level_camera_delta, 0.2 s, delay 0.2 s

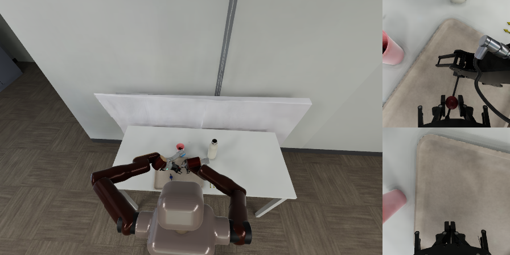R -27 1171 571, -19 92 33, 24 37 -90, 3. L -83 1157 553, 42 87 28, 56 0 -83, 23. Camera 1232, 1 77 63, 100 -1 0

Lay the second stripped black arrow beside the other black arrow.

R498499499500500500497 L482497493500500500487
